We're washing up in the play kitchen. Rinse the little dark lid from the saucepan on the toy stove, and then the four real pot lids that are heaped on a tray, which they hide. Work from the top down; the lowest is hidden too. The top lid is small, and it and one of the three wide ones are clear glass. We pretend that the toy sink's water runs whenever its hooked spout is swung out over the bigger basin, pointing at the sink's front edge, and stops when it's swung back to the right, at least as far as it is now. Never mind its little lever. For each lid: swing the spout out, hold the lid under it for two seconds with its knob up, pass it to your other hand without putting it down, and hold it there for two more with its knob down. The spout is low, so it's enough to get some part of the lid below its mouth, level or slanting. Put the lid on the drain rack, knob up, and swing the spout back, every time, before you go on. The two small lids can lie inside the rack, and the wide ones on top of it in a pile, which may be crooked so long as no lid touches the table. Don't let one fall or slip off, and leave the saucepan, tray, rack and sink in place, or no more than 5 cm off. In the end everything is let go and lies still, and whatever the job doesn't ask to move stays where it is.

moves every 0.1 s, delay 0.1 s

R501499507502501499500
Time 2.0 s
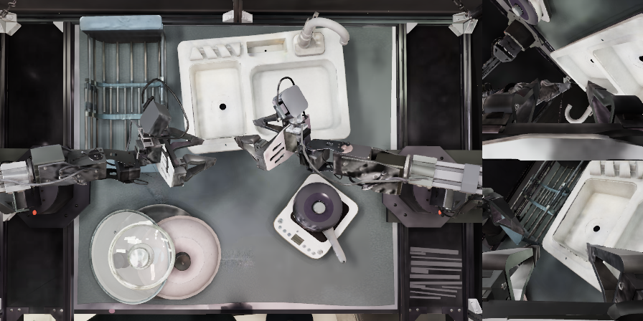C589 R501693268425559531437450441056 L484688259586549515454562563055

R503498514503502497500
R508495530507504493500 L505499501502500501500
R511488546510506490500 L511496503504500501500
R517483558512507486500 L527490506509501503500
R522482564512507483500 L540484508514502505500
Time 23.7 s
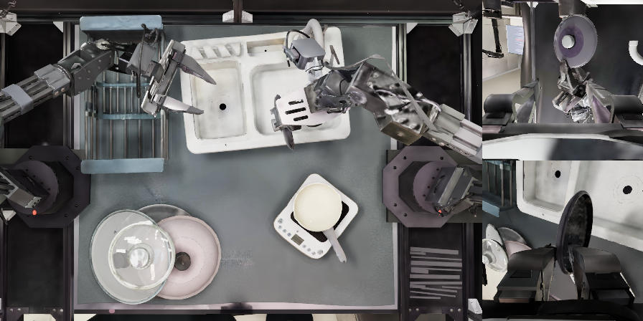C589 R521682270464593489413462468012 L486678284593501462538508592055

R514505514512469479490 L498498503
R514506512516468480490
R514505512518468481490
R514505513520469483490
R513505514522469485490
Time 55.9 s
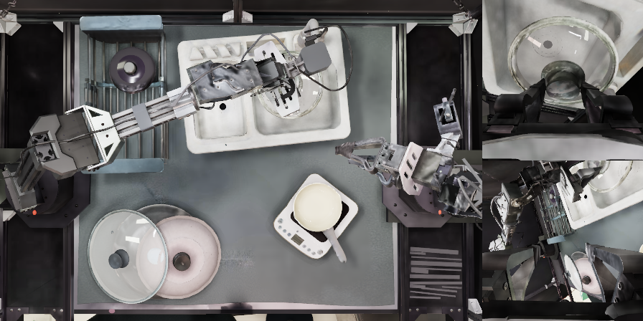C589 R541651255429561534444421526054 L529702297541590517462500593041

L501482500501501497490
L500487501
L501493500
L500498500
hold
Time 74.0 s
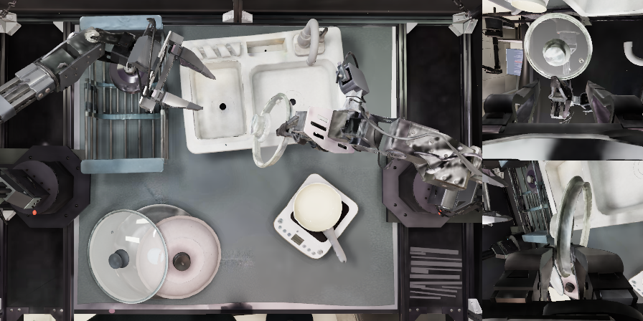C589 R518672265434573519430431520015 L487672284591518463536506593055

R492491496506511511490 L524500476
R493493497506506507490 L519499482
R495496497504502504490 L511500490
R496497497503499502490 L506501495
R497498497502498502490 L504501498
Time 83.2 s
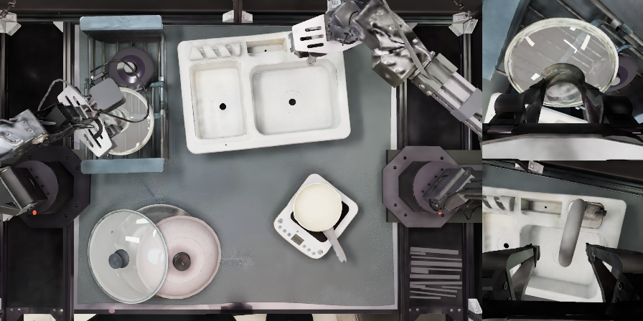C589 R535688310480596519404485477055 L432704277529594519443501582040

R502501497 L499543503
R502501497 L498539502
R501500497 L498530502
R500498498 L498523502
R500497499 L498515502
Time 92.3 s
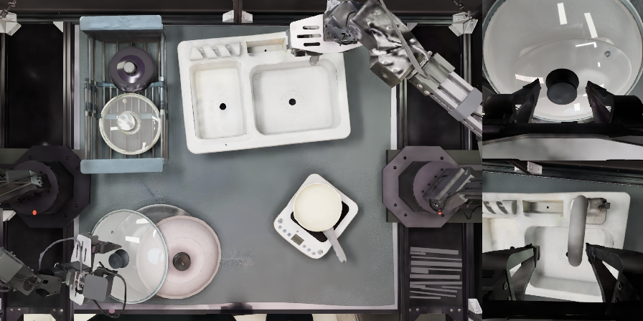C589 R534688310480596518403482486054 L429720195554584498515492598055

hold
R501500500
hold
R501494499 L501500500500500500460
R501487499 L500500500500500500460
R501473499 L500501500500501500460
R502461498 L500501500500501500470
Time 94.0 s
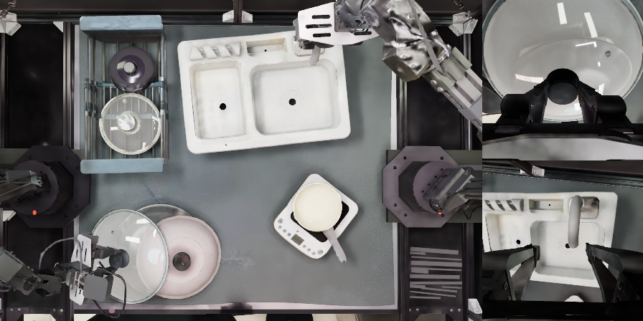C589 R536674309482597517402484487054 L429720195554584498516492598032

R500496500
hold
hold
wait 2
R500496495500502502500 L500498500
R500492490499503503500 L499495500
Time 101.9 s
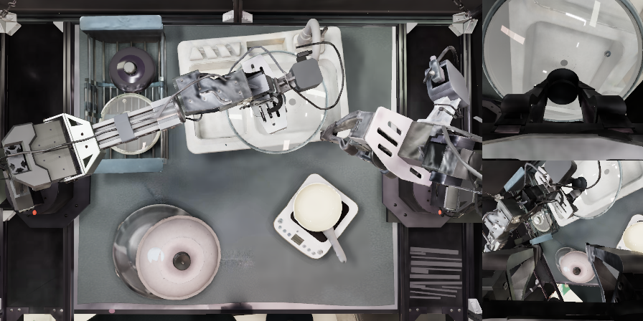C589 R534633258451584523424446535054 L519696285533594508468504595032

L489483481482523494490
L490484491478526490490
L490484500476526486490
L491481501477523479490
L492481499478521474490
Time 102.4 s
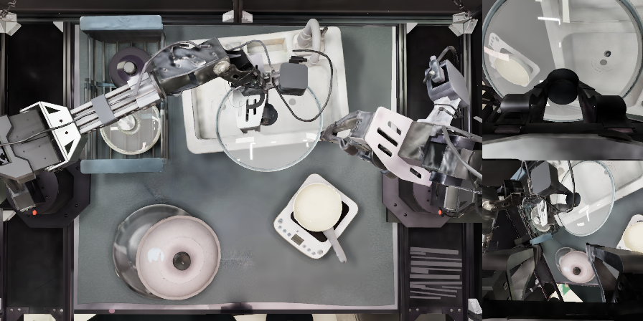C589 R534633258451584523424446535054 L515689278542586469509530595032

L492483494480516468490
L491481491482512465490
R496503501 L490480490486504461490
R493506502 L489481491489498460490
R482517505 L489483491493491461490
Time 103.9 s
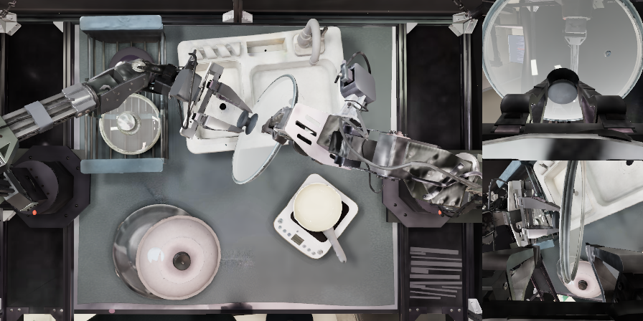C589 R514655263451584523423446534054 L505674271592507461539505592032

R499503505 L502505499
R500501504500501500460 L502505499
R500501503500501500460 L501506500
R500501503500501500460 L501505500
R500500504500501500478 L500504500
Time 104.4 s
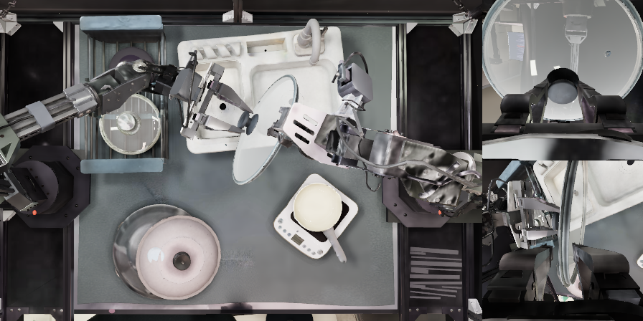C589 R514656264451584523423446534014 L505674271592506461539506592032

R500501503500501500494 L500503501
R500501503
R501500503
R501500503
R501500502
R501500502
R500500502
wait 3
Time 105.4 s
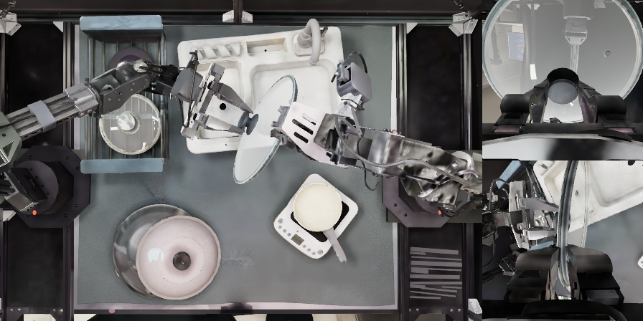C589 R514657264451584523423446534003 L505675271592506461539507592032

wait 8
L500500500500500500525
L500500500500500500525
L500500500500500500521
R497496496 L500500500500500500505
R496496493500497501499
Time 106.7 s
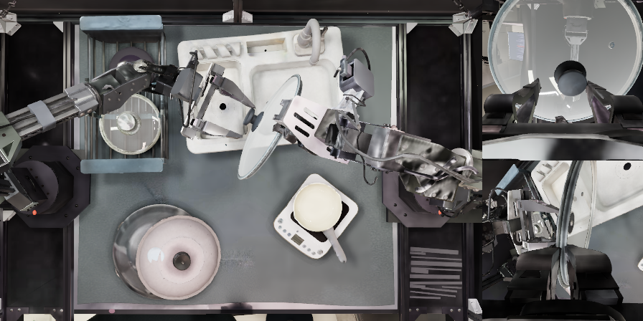C589 R515658267453585525424447537002 L505674271592506461539507592055

R497496493500497501499
R497496494
R498496497
R498496498
R499497499 L498500502
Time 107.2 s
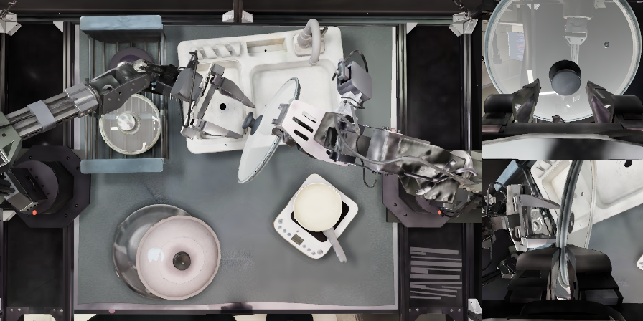C589 R514658265452585523423447535002 L505674271592506461539507592055

R499498500 L495500504
R499499500 L484500511
L474499518
R502499500499497499499 L460499528
R503499499499493497499 L452499534
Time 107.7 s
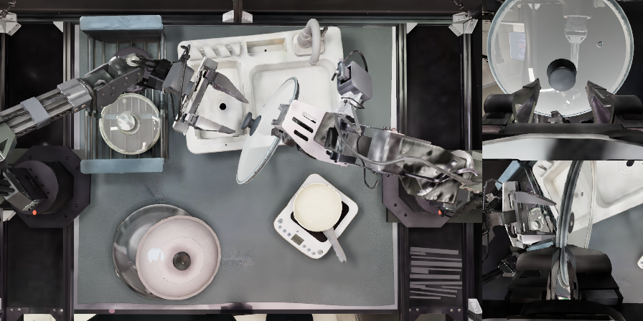C589 R514657264451584523423446534002 L500674275592505460540506592055

R507499501497485492499 L454499531
R510499503496479487499 L459500526
R514499503496473482499 L472501515
R516498501496470480499 L482502507
R516500500498468479499 L491503502
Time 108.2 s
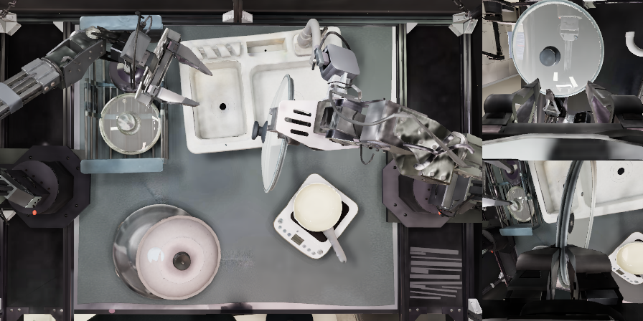C589 R517656263462592507408462506002 L484672287592505461539506592055

R517502499500467478499 L495503500
R518505499503468478499 L497503499
R519506500505468478499 L497503500
R519509499508468478499 L497503500
R519512497511468478499 L497502500
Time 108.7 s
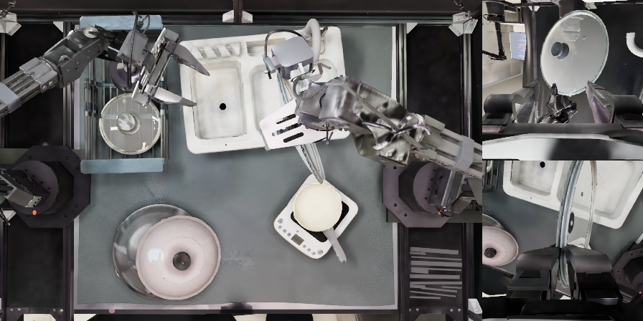C589 R524658263493600500411494455002 L483673287592506460539506592055

R520516498514469479499 L498502500
R520518499517469480499
R521526500520469481499
R523528501522469483499
R524529501525469486499
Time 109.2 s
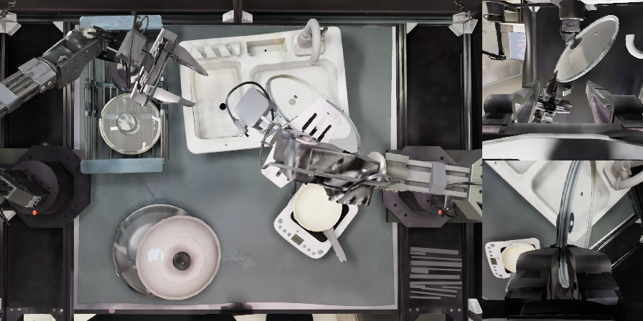C589 R530668262516595527448531421002 L482673287592506460539507592055

R526531503527470489499
R525535504530470492499
R525537505531471493499
R524535505532473496499
R523533506531474498499
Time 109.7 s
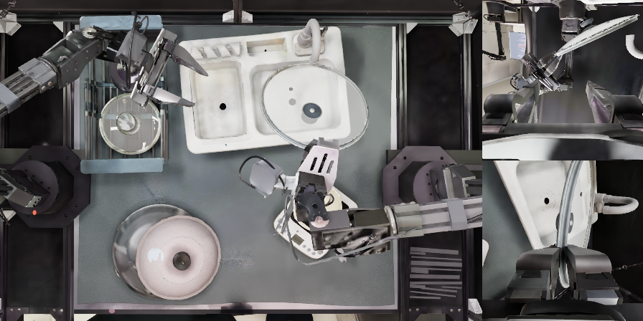C589 R539684262505574567493567427002 L482673287592506460539507592055

R519523507526480500499
R515514507521484501499
R512505507514492501499
R508501507509497501499
R507499507505500501499
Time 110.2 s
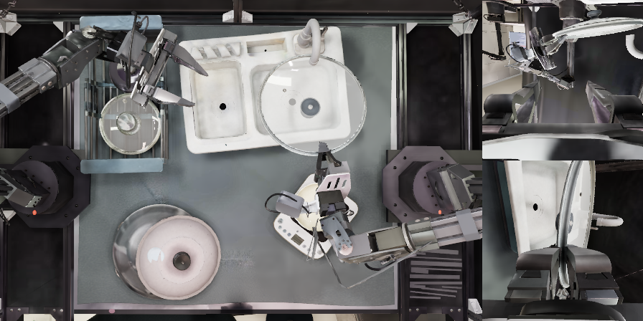C589 R543693262486553584509585448002 L482673287592506460539507592055

R506498507504501501499
R506498506504501500499
R506498506504501500499
R505498505503501500499
R503498503
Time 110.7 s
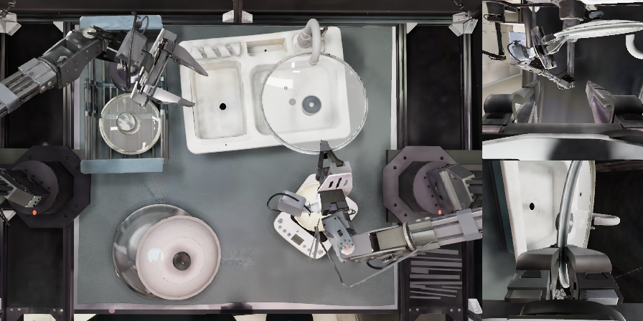C589 R544692263485550585509586450002 L482673287592506460539507592055

R502498502
hold
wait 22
R499500500499501500499
R499499500
R495494500492506500499
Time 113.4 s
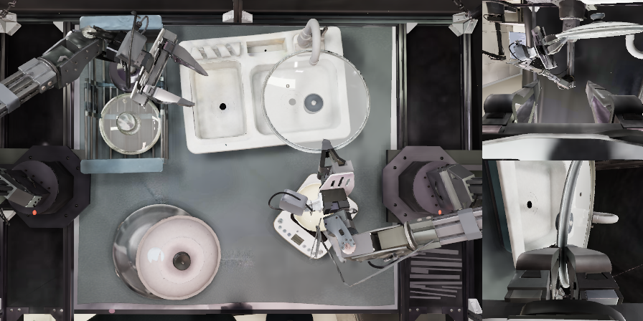C589 R545692264486549586509587452002 L482673287592506461539507592055

R491487500487511500499
R487476500479519501499
R484469500474524501499
R481463499471528504499
R479460498470530506499
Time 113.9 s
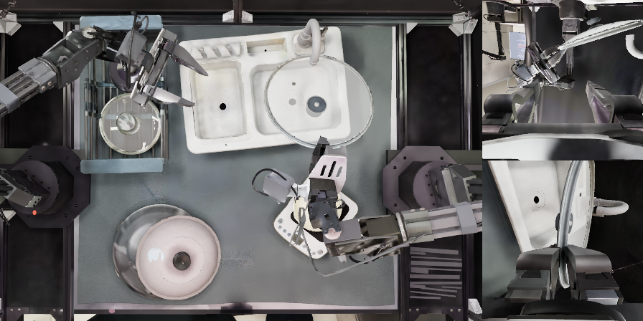C589 R541684264505570572494572431002 L482673287592506461539507592055

R478461497471531509499
R479463497472531511499
R479466497474531515499
R478468497476532517499
R478472496478532519499
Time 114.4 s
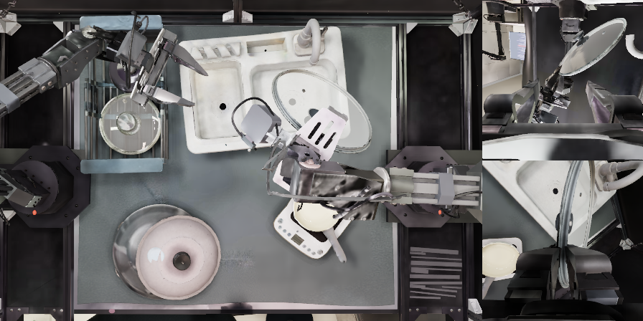C589 R534668264519593531448537423002 L482673287592506461539507592055

R478475496480531520499
R478479496483531522499
R477481496485531523499
R477484496488531525499
R479483496491531527499
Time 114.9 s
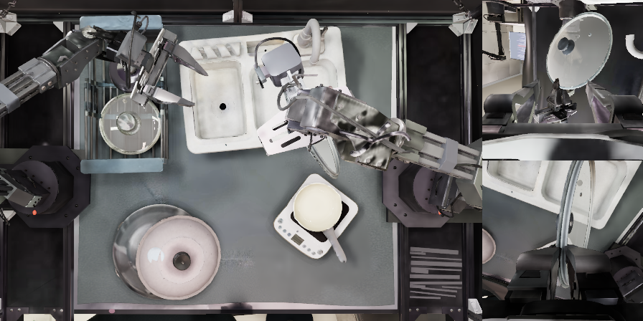C589 R526661264501600502409501458002 L482673287592506461539507592055

R481484495494531527499 L504500496
R482489496496532526499 L508499493
R482492496499532526499 L517498486
R482494497502532526499 L524497477
R483495495504527523499 L526496474
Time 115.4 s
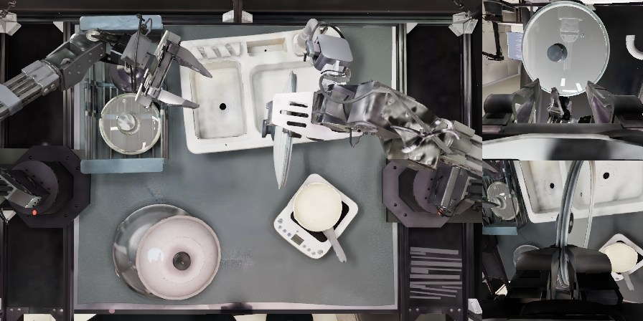C589 R519658266468594507406467511002 L486673285592506461538507592055

R484495493504522520499 L525496475
R488495494503514514499 L518496482
R491494494503508510499 L512496488
R494494495502502506499 L506497495
R495494495501499505499 L503497497
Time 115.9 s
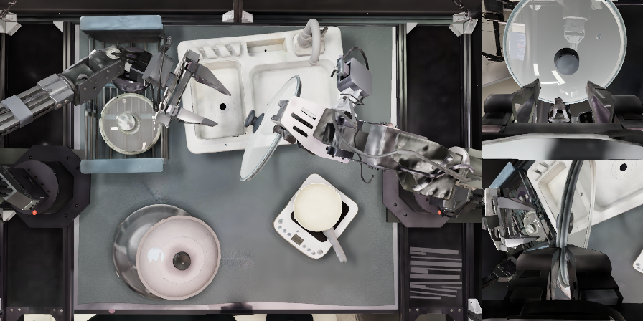C589 R515659266455586524422449536002 L493673277592506461539508592055

R496494495500498504499 L502497497
R496493495500498504499 L502497498
R495494494500498503499 L502497498
R495494494500498503499 L502497498
R496494494499498503499 L502498498
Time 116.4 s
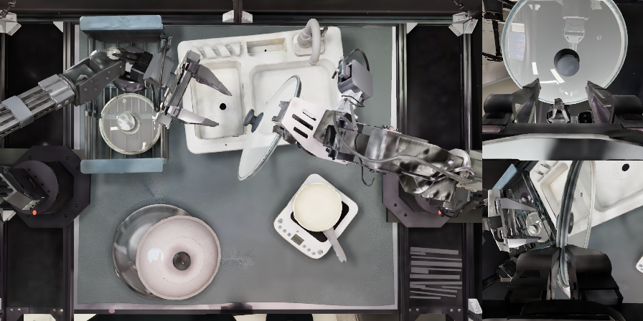C589 R515658266454585525423448536002 L494673277592506461538508592055

R497495497499498502499 L501498499
R498496499 L501497500
R499498500
R499497502
R499497501
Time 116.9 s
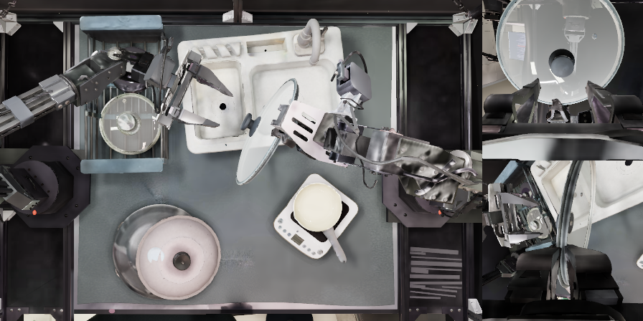C589 R514658264452585523423447535002 L494672277592506461539507592055

R499498501
hold
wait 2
L502502499499500499500
L505504498498500498500
L512508495497501495500
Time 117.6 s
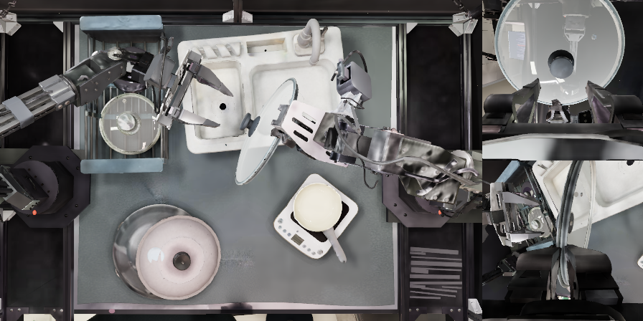C589 R514657264451584523423446535002 L494671276592505461539507592055

L517514493496502494500
L522516491495502495500
L524515490495502496500
L522513490496501498500
L519511492
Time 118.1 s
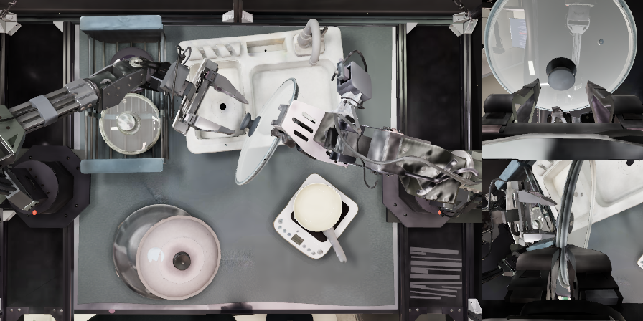C589 R514657265451584523423446535002 L502674273591495459541507591055

L514509494
L510507497
L505507499
L503507501
L501507500
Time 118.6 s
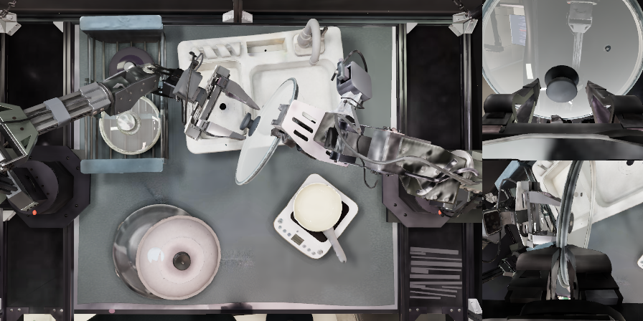C589 R514657265451584523423446535002 L507675271591494459542507591055

L501507500
L501507500499500501460
L501507500499500501460
L501506499499500500460
L500504501500500500471
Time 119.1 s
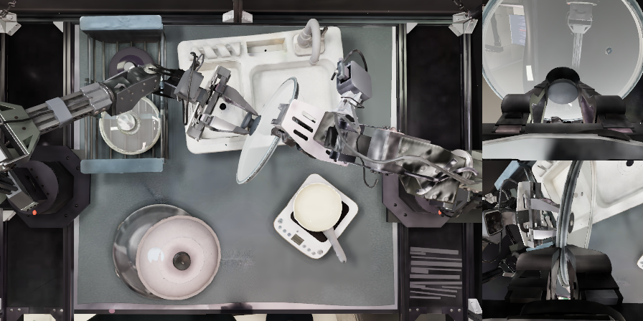C589 R514657265452584523423447535002 L507676271591494459541508591031

L500504501500500501471
L500503501500500501471
L500503500
L500502500
L500503500
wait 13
R500499500501500501540
R500499500500500501540
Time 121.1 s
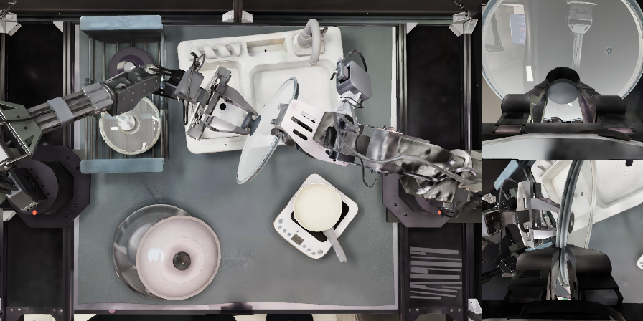C589 R514657265451584523423446535007 L507677271591494459542508591031

R502501499500500499540 L500497500
R503506499500500497523 L499491500
R502507499499500497510 L499490500
R501507500 L499490500
R501505500 L499492500
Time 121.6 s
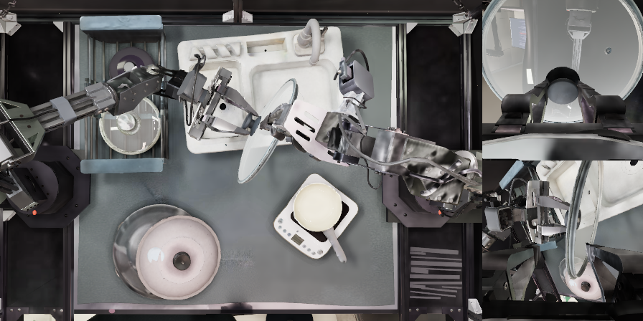C589 R514655265450583523424444534054 L508679271591496459541508591031

R501505501 L499493500
R500504501 L499493500
R500504501 L499495500
R500502501 L499496500
R501500501 L500498500
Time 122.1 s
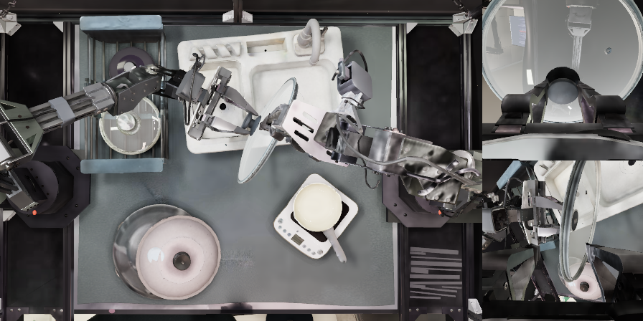C589 R514656265451584523424445535054 L507677271591495459542508591031

R502498500
R506488498
R510480496
R512470495 L499501500500501502490
R514464493 L497501502499502503490
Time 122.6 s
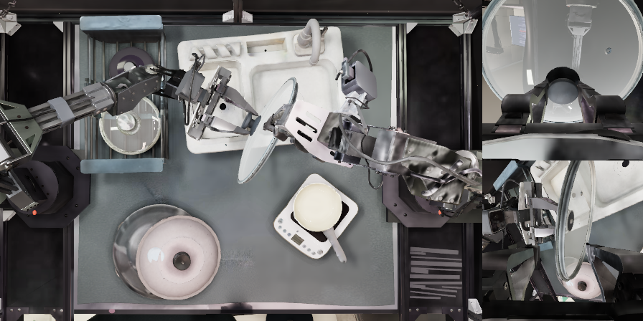C589 R516654264453585523423448536054 L507677271591494459542508591031

R512473497502498501500 L490501505499507510490
R510484504502496499500 L485502509500511515490
R512499519504491496500 L478500514502513522490
R516509532504488493500 L473501516503513528490
R520520546505485490500 L471501515507510533490
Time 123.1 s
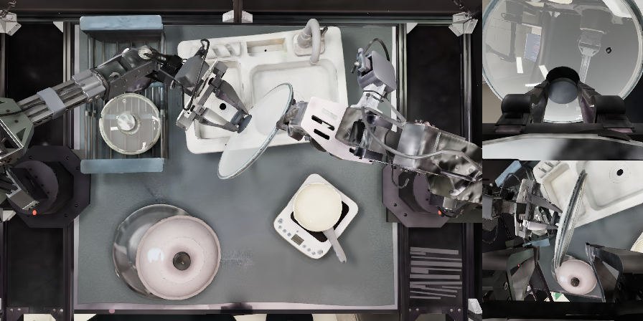C589 R521649266454586522418449527054 L501679272584513447550523584031

R523529552505482486500 L470503515510506535490
R524533555505481485500 L470504514513500534490
R524534555504481485500 L470504513514495533490
R524534554504481485500 L470504513517488531490
R524533554504481485500 L470504511519485528490
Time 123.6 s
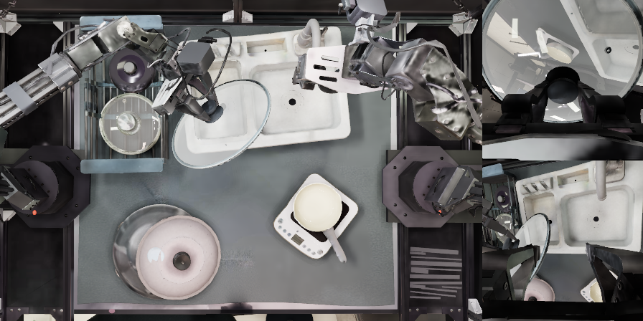C589 R530661289467593518406467497054 L487681277563559449534539586031

R520528548504483487500 L472505508521481524490
R517523543505486490500 L472508507521478521490
R511520530504491494500 L468511509519477517490
R505520521503494497500 L464513512517477514490
R500525511502497499500 L455517517513478513490
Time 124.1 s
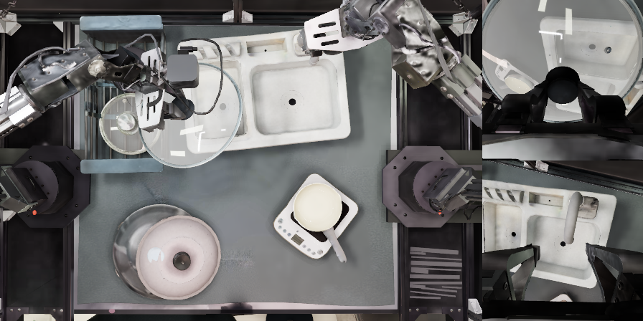C589 R538675307480596517405485474054 L472682280547587485492521597031

R499532506 L450519520510480512490
R498530504 L444522524507480511490
R498526503 L440523527506479511490
R499516502 L441522528505480511490
R500509501 L444522526504482511490
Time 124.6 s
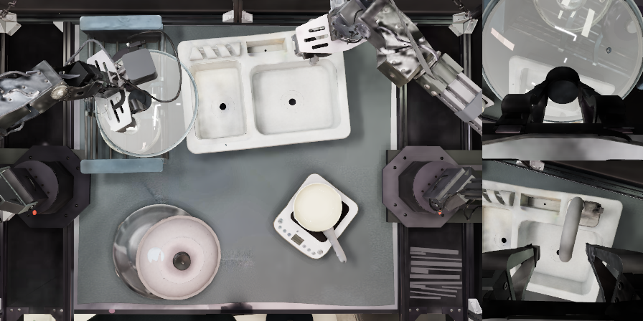C589 R537687310481596518405486472054 L448689286533594507459508591031

R501504500 L456523521503486509490
L467523517503489508490
L483527511502494505490
L492531508502497503490
L498532507
